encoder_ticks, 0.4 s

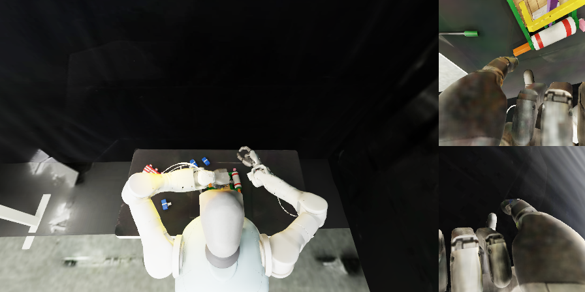R joints 76 -48 -8 87 -36 -38 2, 595 -125 215, 50 83 -26, -83 54 12, 17, tips -35 -83 199, -31 -105 199, -18 -76 102, 2 -77 94, 20 -85 82. L joints 110 -30 -36 102 -111 -6 3, 403 -41 168, 16 -15 -98, 44 -88 21, 18, tips -44 86 193, -43 112 194, -20 77 100, 0 79 94, 18 86 83. Camera -91 25 1366, 54 -2 -84, -2 -100 1
2908,1507,1957,3033,1637,1613,2074,17,-35,-83,199,-31,-105,199,-18,-76,102,2,-77,94,20,-85,82,3295,1710,1635,3211,785,1982,2080,18,-44,86,193,-43,112,194,-20,77,100,0,79,94,18,86,83

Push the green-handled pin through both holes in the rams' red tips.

2908,1507,1958,3033,1637,1613,2074,19,-34,-84,199,-31,-105,199,-18,-76,102,2,-78,94,20,-85,82,3247,1798,1580,3190,676,1898,2225,18,-44,86,193,-43,112,194,-21,77,100,0,79,94,18,86,83
